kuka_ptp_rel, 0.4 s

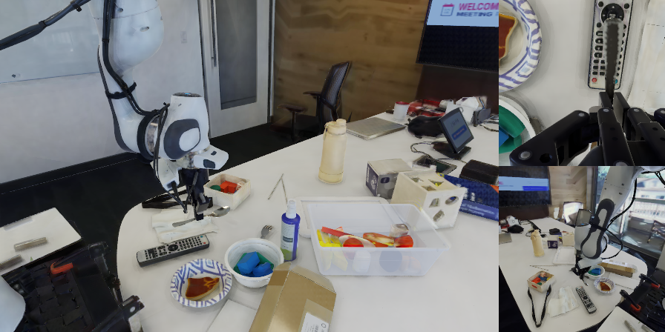R joints 7 36 5 -132 -13 167 36, 487 125 121, -1 0 -100, 22 98 0, 9. Camera 130 -521 636, 58 68 -45, 76 -65 0

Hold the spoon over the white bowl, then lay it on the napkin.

PTP_REL {A1 8.51, A2 7.84, A3 -1.09, A4 5.20, A5 0.93, A6 2.08, A7 6.50}
GRIP(0.0)
